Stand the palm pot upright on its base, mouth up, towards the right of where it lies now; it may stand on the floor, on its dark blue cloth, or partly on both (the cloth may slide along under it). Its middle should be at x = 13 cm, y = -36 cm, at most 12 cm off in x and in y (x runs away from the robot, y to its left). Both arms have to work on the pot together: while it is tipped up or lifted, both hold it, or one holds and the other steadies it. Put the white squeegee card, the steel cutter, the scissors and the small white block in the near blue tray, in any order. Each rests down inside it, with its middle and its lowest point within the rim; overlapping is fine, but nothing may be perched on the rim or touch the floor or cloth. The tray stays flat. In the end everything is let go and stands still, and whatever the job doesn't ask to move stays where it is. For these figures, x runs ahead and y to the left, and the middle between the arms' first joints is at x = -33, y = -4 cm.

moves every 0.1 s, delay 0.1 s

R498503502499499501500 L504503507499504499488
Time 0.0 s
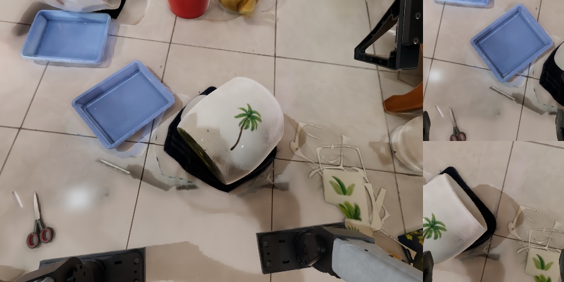C572 R561550297493589544599502513098 L426548285492587548599502511095

R497506504498498502500 L509507514498509497488
R495510505497496503500 L515512524496515495481
R493512507497494504500 L523512531497521494487
R491514508497493505500 L528510534498524493481
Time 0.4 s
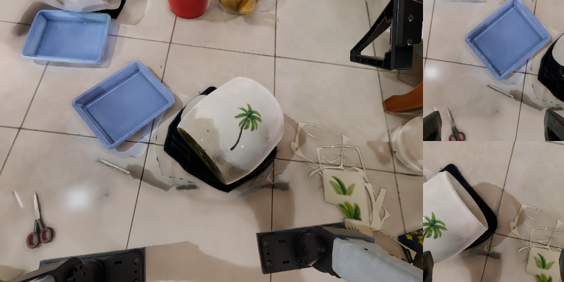C572 R560552298491591541599503515098 L428553290500591542600499502074

R490515510497492506500 L530509534500525492487
R489517510496491507500 L532509533501525491482
R488518511496491508500 L533510532501525490487
R488518511496491509500 L535510532502525490481
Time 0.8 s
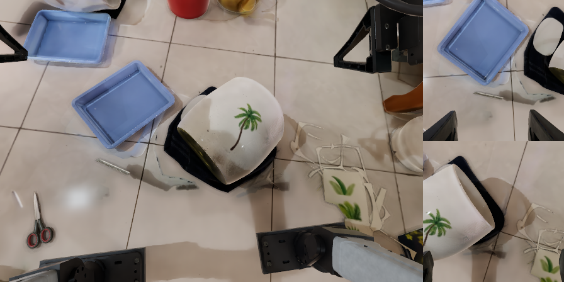C572 R557559301482592534597511523098 L437561301519592534597489477047

R488518510497491510500 L536511531502525489487
R488518509497491510500 L536512530502524488482
R487518509497491510500 L536512529503524488487
R487518509497491511500 L537513526503523487481
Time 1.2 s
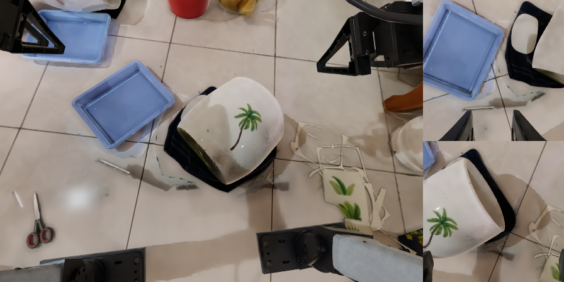C572 R554565303473592528594519529098 L445568309533591526589480460025

R487518509497491511500 L539512525504523487487
R487518508498491512500 L539513524504522486482
R486518507498491513500 L540514523504522486487
R486518506498491513500 L540515521504521485500
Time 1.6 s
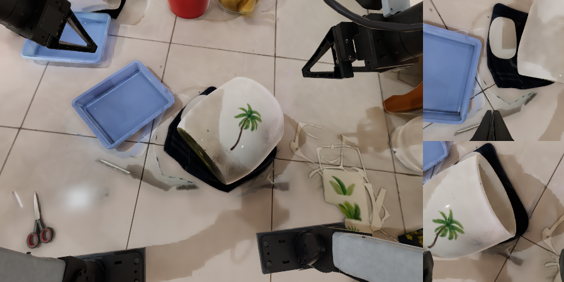C572 R551572305463590521589529534098 L455576316547587516576469443000

R486518507498491514500 L540515520504521485500
R486517507499492514500 L540516518505520484500
R486517506499492514500 L540516517505519483500
R486515505499493515500 L541517516505518483500
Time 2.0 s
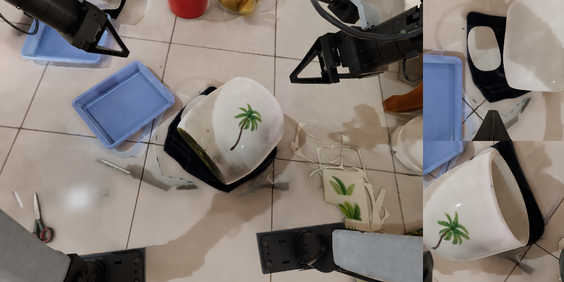C572 R547579307450586513582542540098 L467586321561579504558459430000

R486515505499493515500 L541517516506518483500
R487514505500494515500 L541518514506517482500
R488513504500495514500 L540518512506516482500
R489511504501496514500 L540518510506515481500
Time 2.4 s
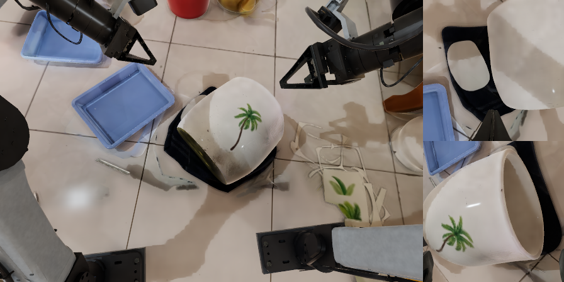C572 R544584307441580507575551542098 L476594323569572494542453423000

R489510504501496514500 L540519510506514481500
R490509504501496514500 L539518509506513481500
R490509504501497514500 L538518508506512481500
R491508504501498513500 L534516506506510482500
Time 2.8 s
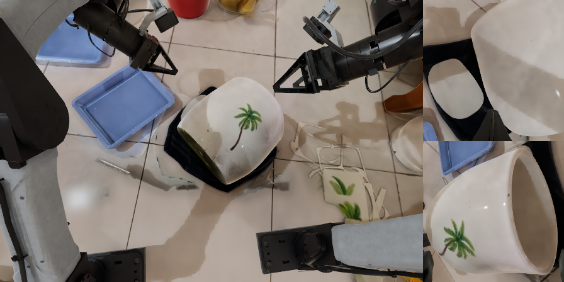C572 R542589308432574504567559544098 L486604324577562485525448418000

R492507503501498512500 L531513504505509482500
R494503503502499510500 L523505505505506486500
R495503503502499510500 L521503505506505487500
R495503503502499510500 L519502503505504488500
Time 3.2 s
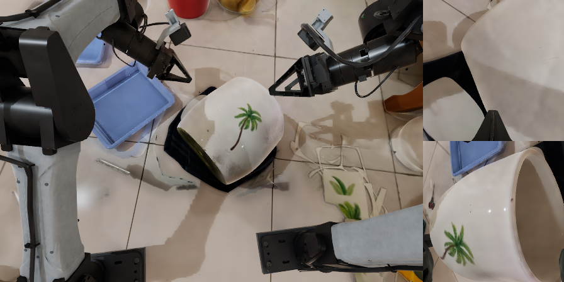C572 R540591308427568502562565545098 L493610324582554480513448416000

R496503503502500508500 L517501503504503489500
R496503503502500508500 L516503503503503490500
R496501503502500507500 L515503504504503491500
R497501503501500507500 L514502504504502491500
